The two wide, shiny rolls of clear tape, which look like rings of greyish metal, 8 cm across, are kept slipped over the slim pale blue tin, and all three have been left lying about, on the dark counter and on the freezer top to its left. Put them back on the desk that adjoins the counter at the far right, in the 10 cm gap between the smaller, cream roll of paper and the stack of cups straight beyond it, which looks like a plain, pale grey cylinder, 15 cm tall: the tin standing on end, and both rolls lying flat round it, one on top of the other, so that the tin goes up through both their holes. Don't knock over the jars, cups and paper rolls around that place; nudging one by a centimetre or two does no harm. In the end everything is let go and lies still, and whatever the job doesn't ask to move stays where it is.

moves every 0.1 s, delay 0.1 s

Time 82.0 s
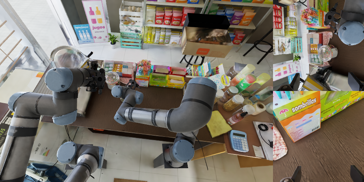C558 R500745394539578549578500438088 L455647364514575564491565425088

R421505464509479493500
R437503469507484495500
R455502477505488497500
R471501485503493498500
R484501491502496499500
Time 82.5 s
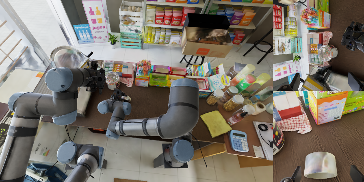C558 R480746384533571562589500453088 L455647364514575564491565425088

R491501496
R495500498
R497500499
R498500500
hold
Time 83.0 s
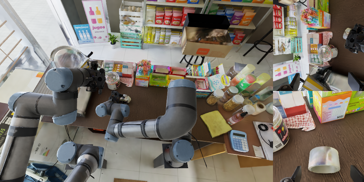C558 R478746382532571563589500455088 L455647364514575564491565425088

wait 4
R503505504
R505509507
R506510508
R508513510500501500500
R508515511
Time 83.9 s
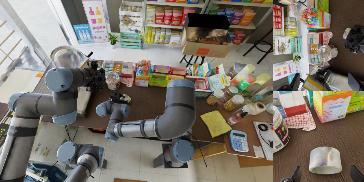C558 R478748384532571563589500455088 L455647364514575564491565425088

R508514510
R508515510500501499500
R508517511
R507515509
R507516509499501499500
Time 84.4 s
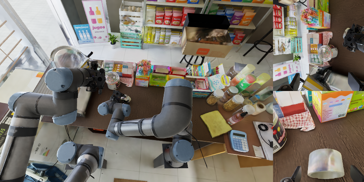C558 R480752387533571563589500454088 L455647364514575564491565425088

R507518509
R506515507
R505516506
R505517505
R504519504
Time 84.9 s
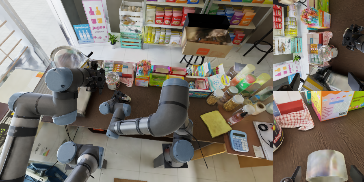C558 R481757390533571562588500453088 L455647364514575564491565425088

R504520504
R504520503
R504518503
R503515502
R503512501
